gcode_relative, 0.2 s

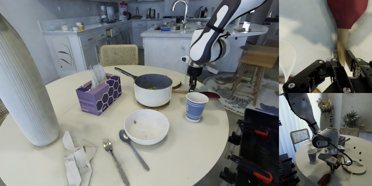R 470 -267 20, 1 -4 -100, -33 94 -5, 16. Camera 300 504 435, 50 -71 -50, -82 -57 -2

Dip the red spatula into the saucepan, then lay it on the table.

G91 G1 X-10.9 Y-2.2 Z36.8 A1.6 B-1.9 C0.1 S0.0
